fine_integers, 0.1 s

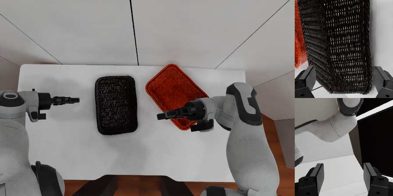R 465 -109 357, -21 87 44, 11 -43 90, 47. L 534 297 126, 13 -81 -57, 3 58 -81, 68. Camera 403 -46 1101, 16 0 -99, 4 -100 0
46489,-10863,35739,1783,-15475,-24943,4727,53449,29711,12601,-521,26724,-13792,6827

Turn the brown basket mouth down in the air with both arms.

done
